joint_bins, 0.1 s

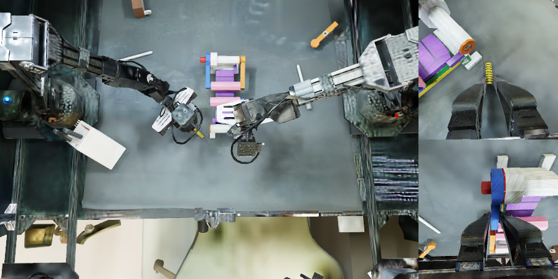R joints 12 17 9 -15 67 -70, -29 -62 70, 25 0 -97, 1 100 0, 12. L joints 3 8 46 -89 26 125, -69 80 23, -43 -53 -73, -76 65 -2, 10. Camera -291 28 1039, 18 1 -98, -1 -100 -1

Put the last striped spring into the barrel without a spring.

128 128 128 128 128 128 0 127 110 133 151 130 99 0
